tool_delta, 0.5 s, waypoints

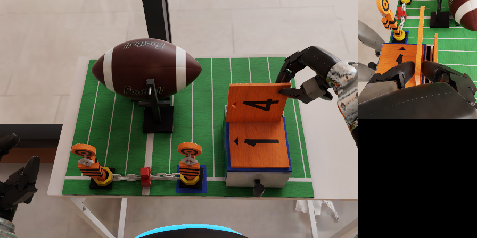R 167 568 399, -70 70 -12, -6 11 99, 6, tips -11 80 125, -11 94 123, -48 44 59. L -286 513 259, 63 -32 71, -72 10 69, 52, tips 13 56 125, 13 117 133, 47 44 55. Camera 757, -5 85 52, 100 5 0

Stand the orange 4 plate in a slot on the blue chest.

R500507495498498500494i500500500m500500500 L500500500500500500506t500500500i500500500
